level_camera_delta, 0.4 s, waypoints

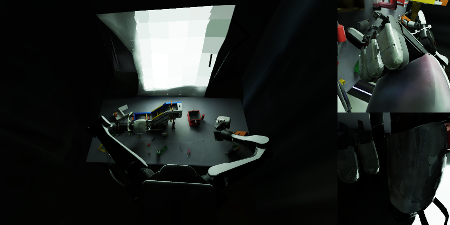R 397 1164 594, -13 98 12, -59 2 -81, 27, tips 30 97 74, 32 45 78, 27 73 8, 43 70 -3, 56 69 -17. L -150 1143 587, 27 96 9, 96 -28 3, 12, tips 28 -88 77, 28 -49 79, 22 -72 16, 38 -71 6, 54 -70 -5. Camera 1221, 1 84 54, 100 -2 0

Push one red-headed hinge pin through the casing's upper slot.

R500500500500500501505t500499500i500501500 L498500506499499500491t500500500r500500500
